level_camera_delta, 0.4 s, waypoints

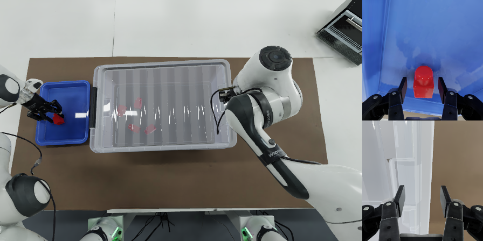R 215 684 201, 0 100 0, 100 0 5, 50. L -629 858 157, 19 90 -40, 90 0 44, 56. Camera 879, 1 99 17, 100 -1 0

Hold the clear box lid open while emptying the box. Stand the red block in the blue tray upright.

R503503501500501500460 L502504500502500500460
